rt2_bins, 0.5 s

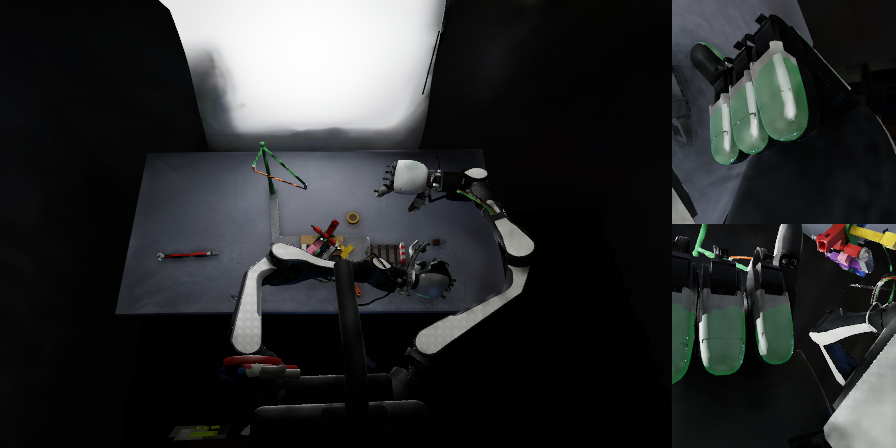R 481 -180 170, -33 38 -86, -31 -91 -28, 85, tips 25 125 70, 31 14 81, 15 70 -3, 30 67 -19, 44 66 -31. L 318 -310 22, 67 -37 -64, -48 -88 0, 36, tips 7 -105 86, 6 -43 90, 16 -80 19, 36 -79 13, 54 -79 7. Camera -132 25 1203, 46 -3 -89, -1 -100 2

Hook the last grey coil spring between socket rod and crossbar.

0 128 128 128 128 128 128 20 128 128 128 128 128 128 128 128 128 128 128 128 128 128 128 127 128 119 128 128 128 168 128 128 128 128 128 128 128 128 128 128 128 128 128 128 128
